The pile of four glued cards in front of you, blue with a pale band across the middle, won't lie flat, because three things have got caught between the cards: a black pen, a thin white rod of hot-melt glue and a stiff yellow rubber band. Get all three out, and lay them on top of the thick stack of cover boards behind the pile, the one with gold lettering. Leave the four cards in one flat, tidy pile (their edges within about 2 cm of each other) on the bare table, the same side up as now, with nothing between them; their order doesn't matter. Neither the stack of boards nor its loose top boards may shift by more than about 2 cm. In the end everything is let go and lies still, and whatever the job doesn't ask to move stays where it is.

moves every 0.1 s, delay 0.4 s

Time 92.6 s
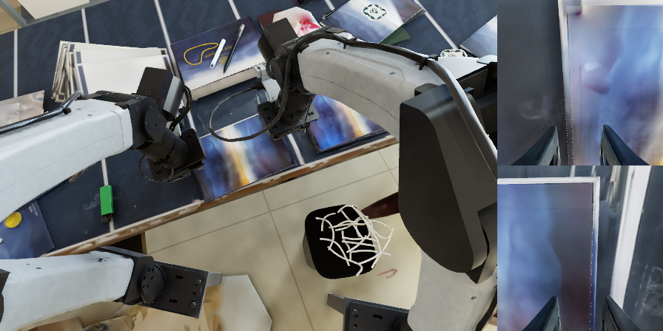C567 R505634325481598507590514541029 L460635305512599507591486539029

R501519497497500498500 L500508501
R501518497496500498500 L500508500
R501517497496500498500 L500507500
R501517497496500498500 L500507500
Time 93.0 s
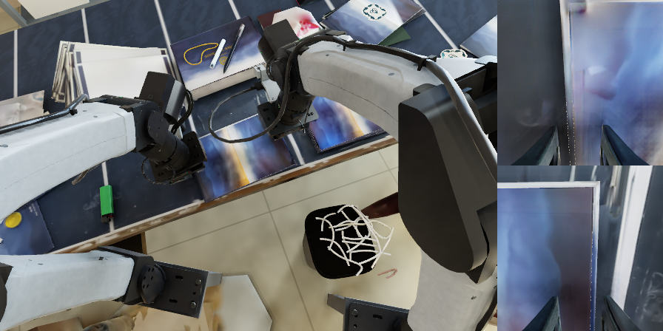C567 R505634325481598508590514541029 L460637306512599508591486539029

R501516497496500498500 L500507500
R501513498497500499500 L500506499
R500506500 L500503500
R500506500 L500503499
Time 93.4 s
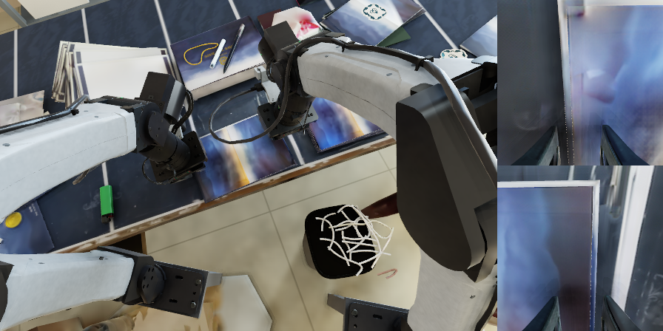C567 R505636325481598507590514541029 L460637306512599508591486539029

R500506500 L499504498
R494505497498499502492 L505502503501500498495
R488505495497499504492 L511501508503501495495
R480504491496498507495 L519499514505501492493
R472502487495497510500 L526496520507502489500
R469501485494496512500 L528494522508502488500
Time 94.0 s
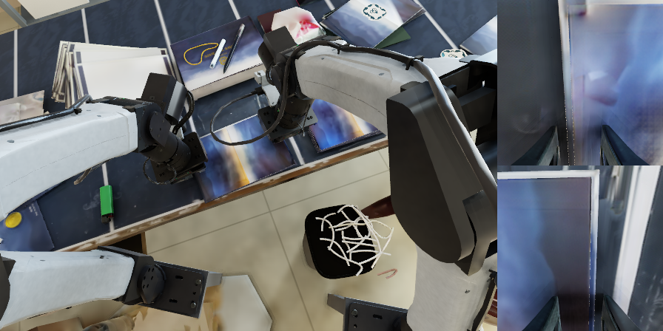C567 R505637325482598506590514540027 L460638306512599507591486539028

R464499483493495514500 L534491527510503485500
R464497483493494515500 L533489526510503485500
R465495483493494515500 L533488526510504484500
R466489486493495519500 L531483525512504481500
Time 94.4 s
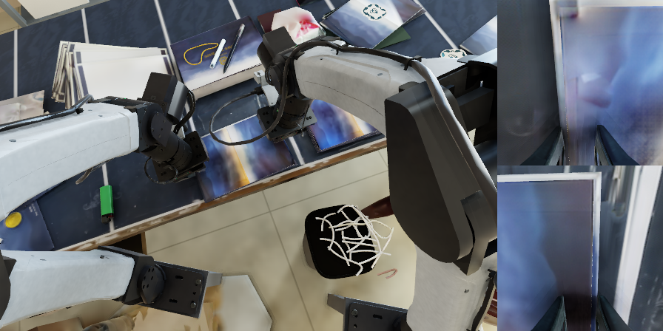C567 R505637325482598506591514540022 L461638306513599508591485539023

R466482490493495522500 L529478525514504479500
R467474492493495525500 L527472524515504476500
R469466495494494527500 L525466523516504475500
R468462494495494525500 L525462525516505477500
R468460490495493523500 L525461523515506480500
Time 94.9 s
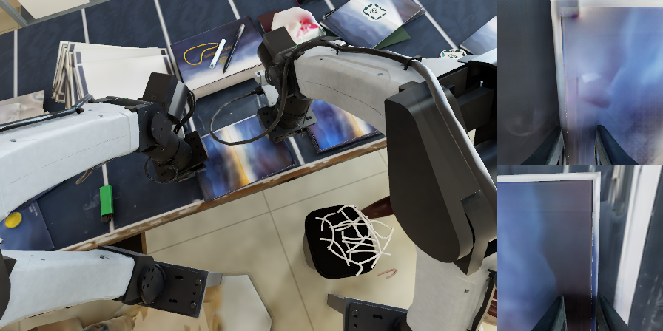C567 R505637325481598505591516539022 L461638306514599508590484540023

R473462484494491519500 L528465520511504483500
R478463479493490517500 L530465520508501485500
R491464483494491516500 L542464529509500486500
R502464489495492515500 L553462537511500486500
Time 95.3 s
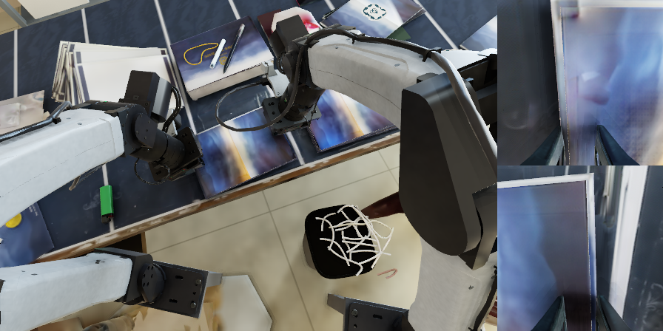C567 R505634327472596504589525537022 L461633307524596514587472540023

R505464493496492515500 L557464542512501486500
R506466495497492516500 L559470543512500487500
R506471496497492515500 L560474543511501488500
R503475494497493515500 L557476542512501489500
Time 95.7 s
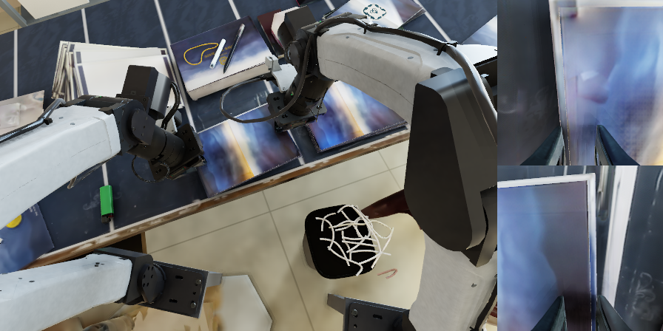C567 R510631327471596500589527538022 L466629308526595513587470540023

R505479495496494515500 L559476543512501489500
R507483495495495515500 L560477543512501489500
R504485493494495514500 L557477541512501489500
R507489493492495514500 L559478541512502489500
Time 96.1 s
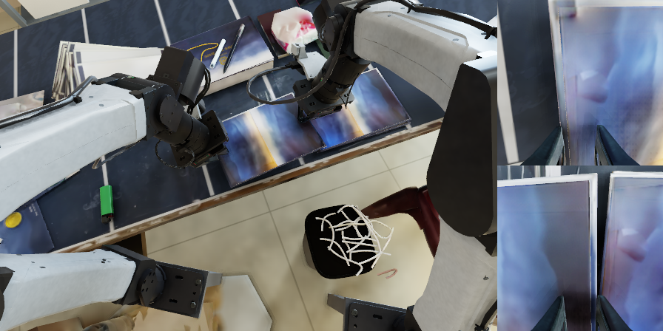C567 R522628332471596501589527538022 L478627312528595511587470539023

R509491493492495514500 L560478540511502489500
R505492492492495514500 L557478538511502489500
R508492491491496513500 L559479537510502490500
R509491492491496513500 L560479536510501490500
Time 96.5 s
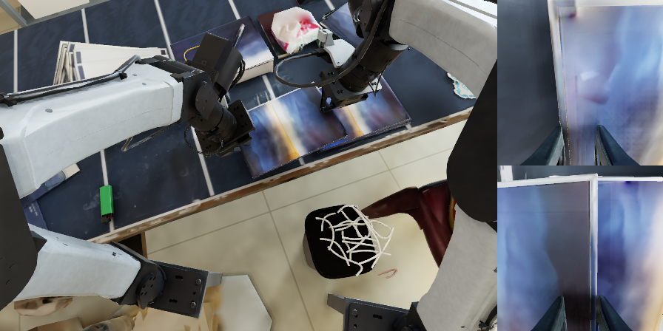C567 R533626335471596502589527537022 L489628317528595511588470538022

R505491492492496513500 L556479535509501490500
R507493491492496512500 L557481533509501491500
R508494491492497512500 L555483531508501492500
R507494493492497512500 L553484530507501492500
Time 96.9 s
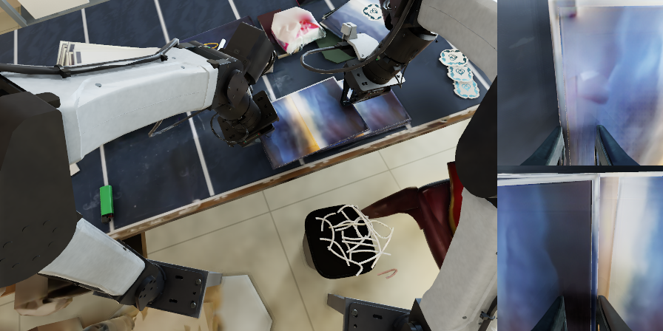C567 R544627340470595501589527536022 L500628322527596510589471536022

R507497494492497511500 L552486529507502492500
R503498493493497511500 L546488526507502492500
R499499492494497510500 L542489524507501492500
R496498491494498510500 L538489521507501492500
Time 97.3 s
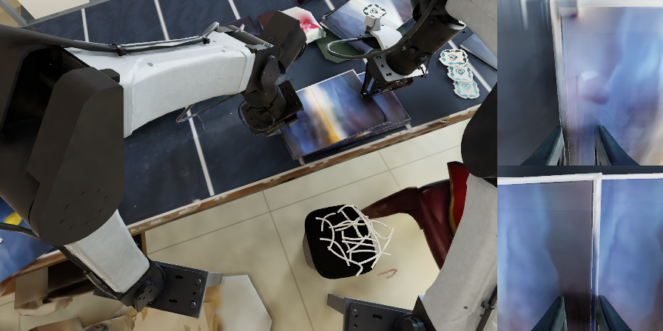C567 R556627344470595501590528534022 L511629327527596510589472535022

R494497491494498510500 L536488520507501492500
R489495490494498510500 L531486519507501492500
R487495490495498509500 L528486517507501492500
R486495490495498509500 L526486516507501492500
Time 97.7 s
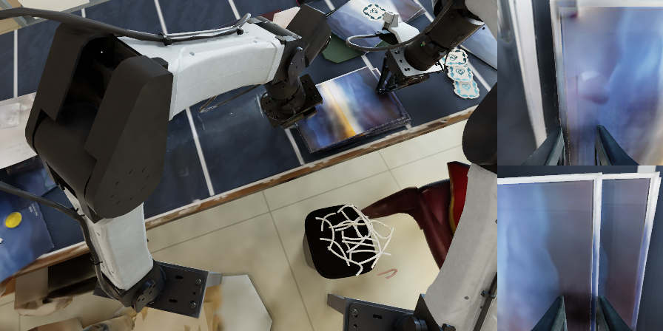C567 R563629346470595501590528534022 L518631330526596509590472534022

R487495492496499509500 L526487516507502493500
R489496493496499508500 L527488516507502493500
R490497493496500508500 L527488515506502493500
R490497494497500508500 L526488515506502493500
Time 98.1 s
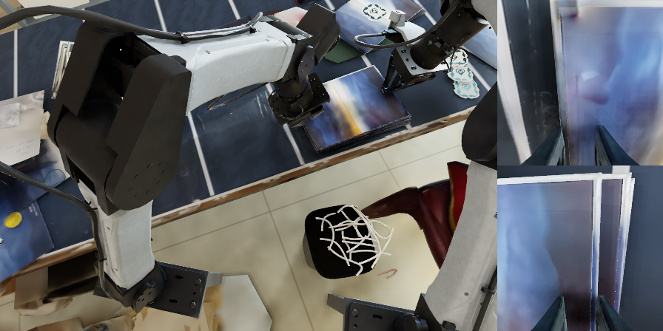C567 R565630348470595501590528533022 L520631332526596509590472534022

R488496493497499508500 L524488514506502493500
R487496492496499508500 L522487513506502493500
R485495492497499508500 L521486513507501492500
R485495492497499508500 L521486513506501493500
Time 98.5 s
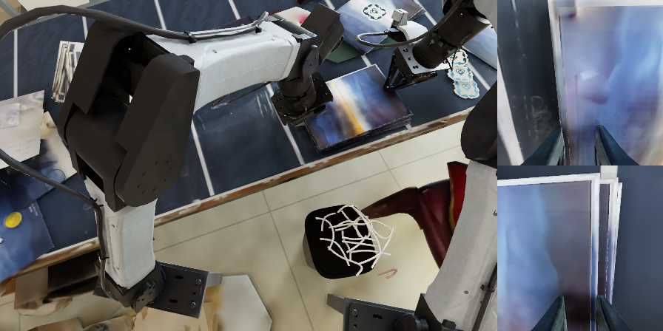C567 R567631349470595502590528533022 L522632333526596509590472533022

R485494491497498508500 L520486513506501493500
R484494491496498508500 L520487513506501493500
R483494490496498508500 L518489510506501493500
R481495490496498508500 L516491509505501493500
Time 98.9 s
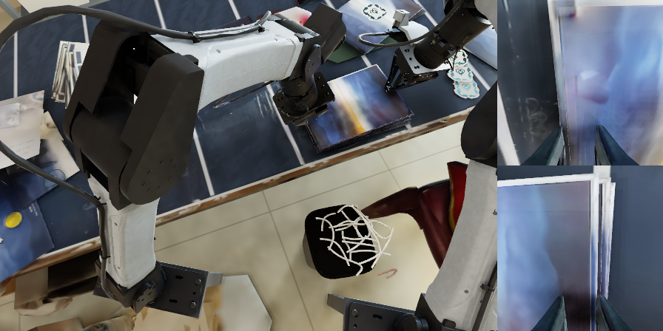C567 R568631349470595502590528532022 L523632333526596509590472533022

R480496489495498508500 L515492509505501494500
R480496489495498508500 L515492509505501494500
R479500489495498508500 L514496508505501494500
R479504489495498508500 L513500508505501493500
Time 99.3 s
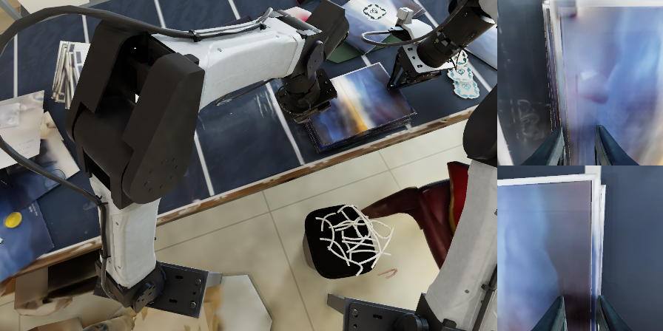C567 R569631350470595503591527532022 L524631334527596510590471533022

R478507489495498508500 L513503507505501493500
R477509488495498508500 L512506507505501493500
R481507491497498506500 L508507505503501495500
R484504494498498505500 L504507504502501497500
R496500501501499500500 L492510498499500503500
R506499507504500496500 L479514491496499508500
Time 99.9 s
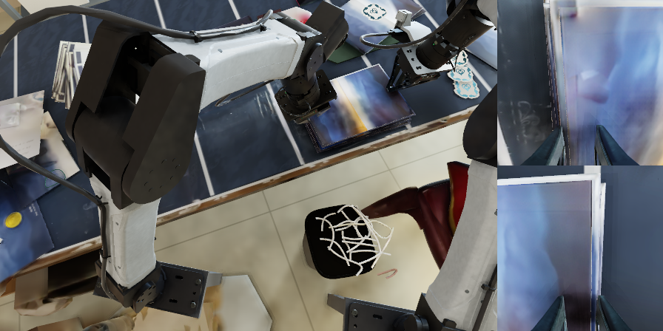C567 R569633349470595502591528532022 L523632334527596511590471533022

R509499508504500495500 L475515489495498510500
R517499512506500492500 L466517484493498513500
R525499515507501489500 L457519478491498516500
R523496513506501491500 L460515480492498515500
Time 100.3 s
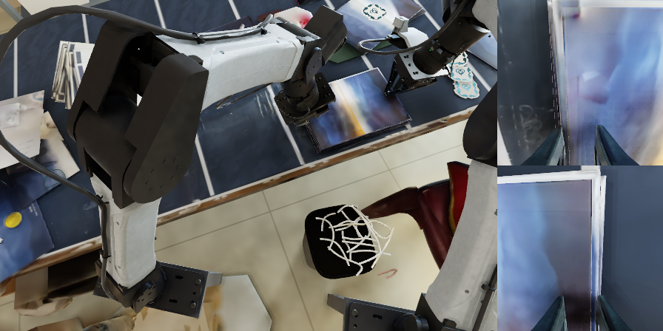C567 R569635349470595502591528532022 L523633334527596511590471533022

R518492510504500494500 L468507484494499511500
R507486505502499498500 L481494492497499505500
R499483498499499502500 L490485497499500502500
R494481492497499504500 L496477500501500499500
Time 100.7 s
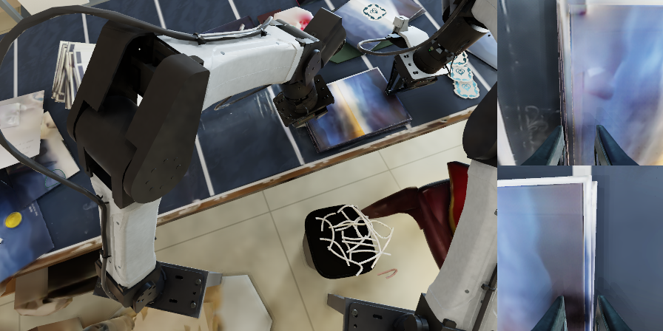C567 R570635350473596504591524533022 L521635332523597509591475534022

R491480491496499506500 L501469503503501496500
R496476493499501502540 L490457496502501500540
R502473494501503498540 L479448488502502506540
R508473492503504495540 L464451480501503509540
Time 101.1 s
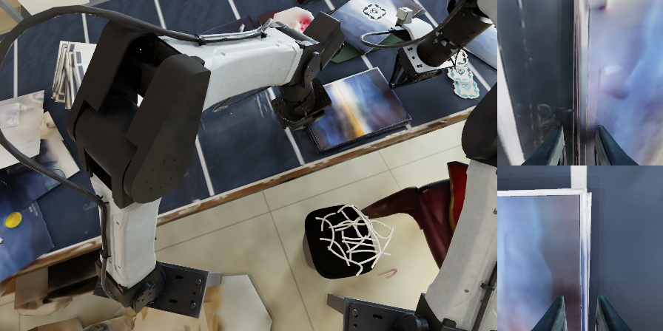C567 R570630350472596504591525533022 L522634333524597510591474533022

R513466492505504494519 L451461473500503512519
R517460493508505492511 L441476470498502514511
R522461495510505490500 L433492467497502516500
R525467491509505490500 L429501468496502517500
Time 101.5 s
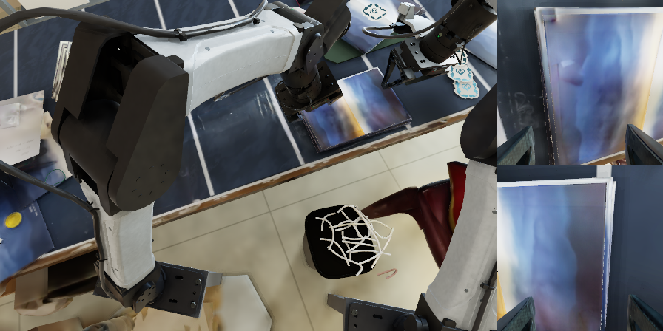C567 R568627347469595499590530531069 L524621334529594515590467530069

R529472492509506490500 L427502471497501517500
R532477491509506489500 L429499473498501516500
R533479491509506489500 L431498473499502515500
R532480490509506489500 L431498471498502515500
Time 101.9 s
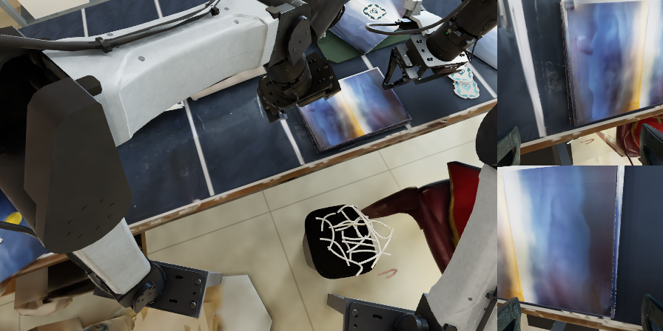C567 R568620343472596502591526531080 L513613326525596516592472526079

R532479491510506489500 L431499471498502515500
R532480490510506488500 L431500470498502516500
R532480491510505488500 L431501469497502516500
R532480491510505488500 L432501468497502516500
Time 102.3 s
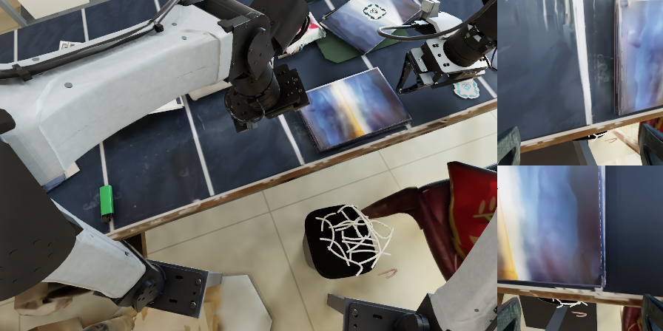C567 R574617337476597504594522527080 L500611322519596519594476524079

R532481491510505488500 L432502467497502516500
R532481489510505488500 L432502466496503516500
R531481490510504488500 L436503466495503515500
R530482493510503489500 L441504468495503514500
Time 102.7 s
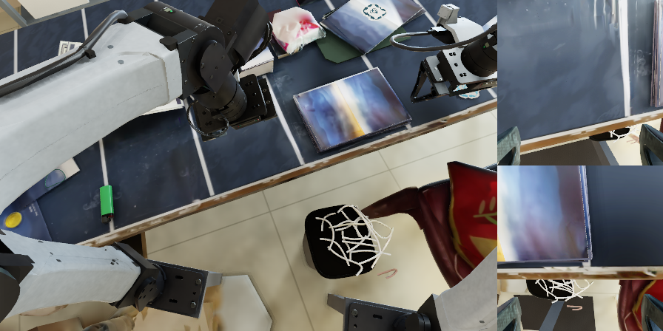C567 R579615331481598507596517523080 L486608317514597522596482522079

R527483496509503489500 L448506468494503514500
R525484497508502490500 L455507470494502513500
R522485498507502490500 L460508472493502512500
R521485498507502491500 L464508474493501511500
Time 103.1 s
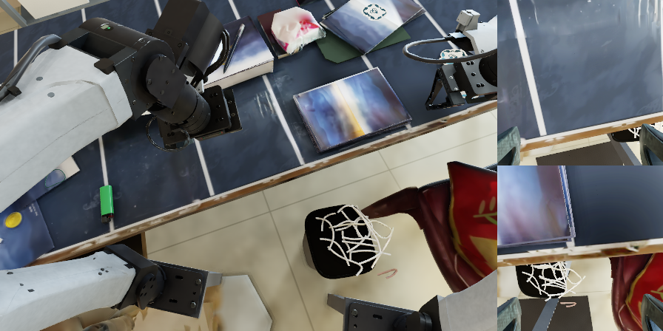C567 R584613326486598511597512520080 L472606312508597525597487520079

R519485499507502491500 L469509475493500510500
R518485500507502492500 L471509476493500509500
R518485500506501493500 L472509476492499509500
R518486500506501493500 L471509476492499508500
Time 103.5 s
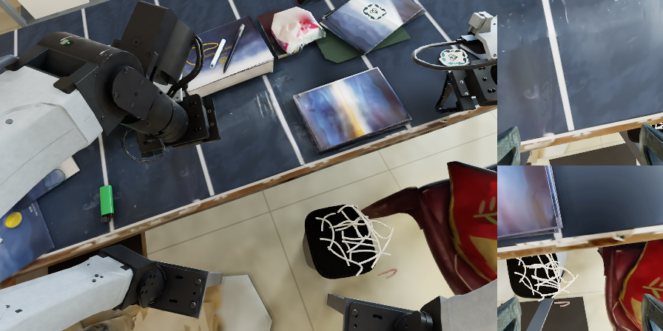C567 R587613324489599513598509519080 L465605309504596526598491517079

R518486499506501493500 L471509475492499508500
R517486499506501493500 L471509475492499507500
R516485500506501493500 L475509475492499507500
R515485501506501493500 L479510477492500507500
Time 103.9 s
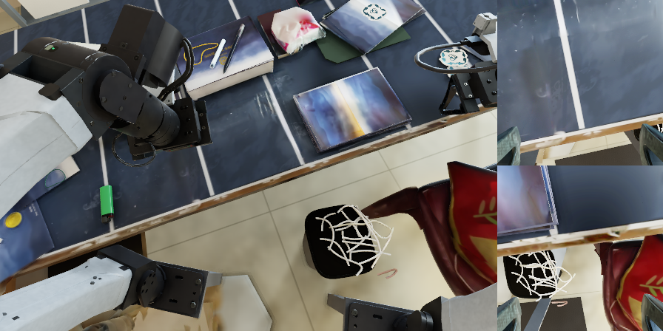C567 R588612323490599514598508519080 L462605308503596526598493517079

R514486502506501493500 L482510477492500507500
R514486502506502493500 L483510478492499506500
R514486502506502493500 L483510478492499506500
R514486502506502493500 L483510478492499506500
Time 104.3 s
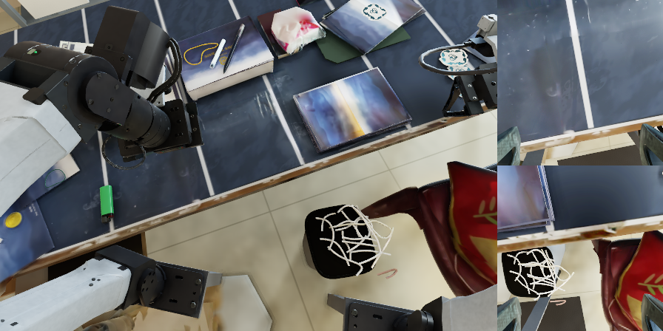C567 R589612322490599514598507519080 L459604307502596527598493517079

R512488502505501494500 L484508481493499506500
R509493502503501496500 L488505486494499505500
R504499501 L493503492496499503500
R501502501 L497502496
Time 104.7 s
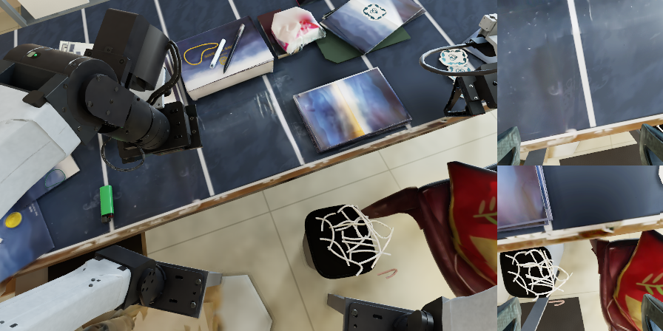C567 R590611322492598516598505518080 L458605306501597525598495517079

R500502500 L499501499
R499502500
R499502500
R499502500
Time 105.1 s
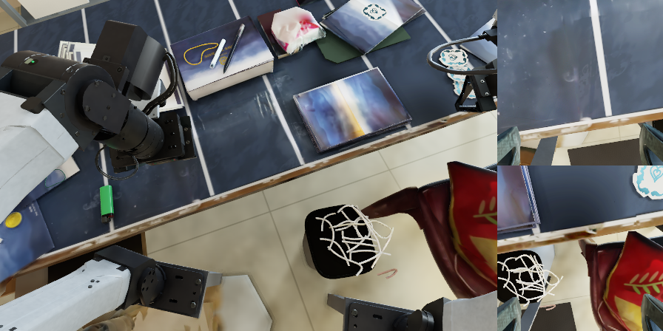C567 R592608323496598520598500517080 L455606302497598520598500518079

R499502500
R499502500
R499502500
R499502500
R499502500
R499502500
R499502500
R499502500
hold
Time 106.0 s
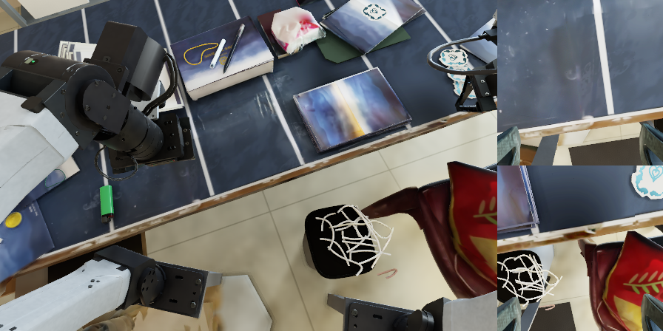C567 R592608323497598520598500517080 L455607302496598520598500518079

hold
hold
hold
hold
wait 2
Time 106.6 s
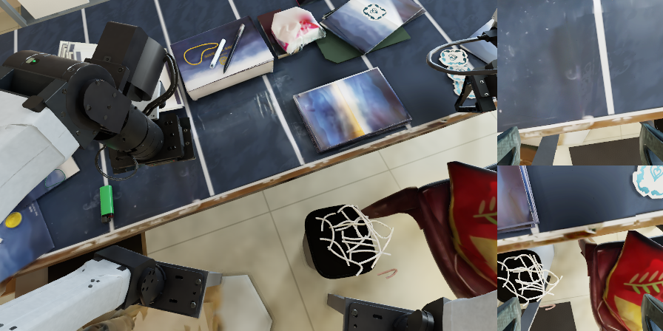C567 R592609323496598519598500517080 L455607302496598520598500518079

hold
hold
hold
hold
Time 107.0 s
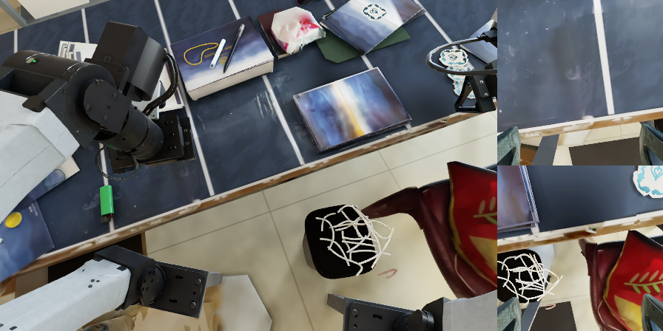C567 R592609323496598519598500517080 L455607302496598520598500518079

hold
hold
hold
hold
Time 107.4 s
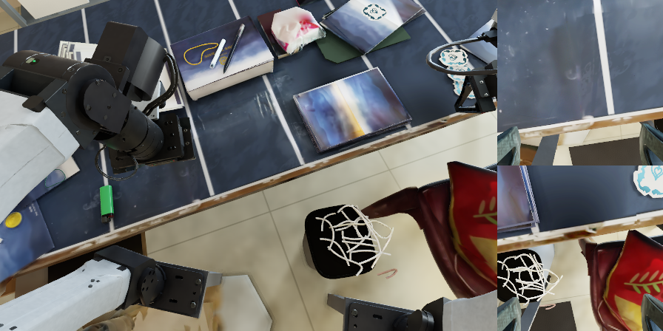C567 R592609323496598519598500517080 L455607302496598520598500518079

hold
hold
hold
hold
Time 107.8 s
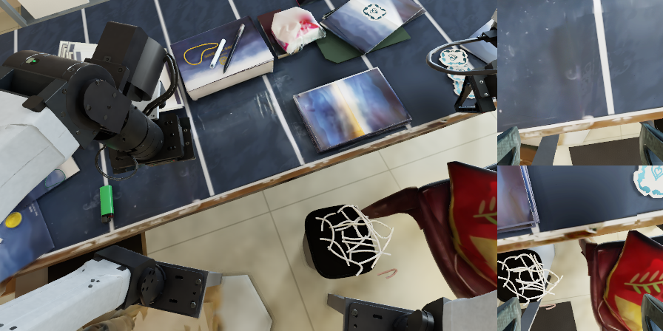C567 R592609323496598519598501517080 L455607302496598520598500518079

done
